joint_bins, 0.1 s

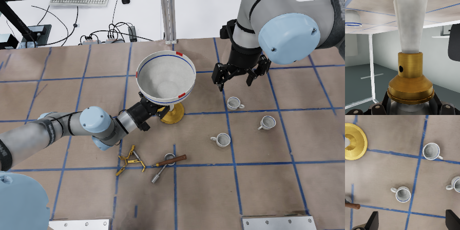R joints 94 -84 87 -87 -90 -5, 501 -212 292, -12 -1 -99, 15 -99 -1, 88. L joints -92 -112 -118 -130 -40 0, 569 6 172, 62 -79 0, 79 62 1, 54. Camera 170 -36 814, 42 4 -91, -3 -100 -5

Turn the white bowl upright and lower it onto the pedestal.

128 128 128 128 128 128 255 128 128 128 128 128 128 58
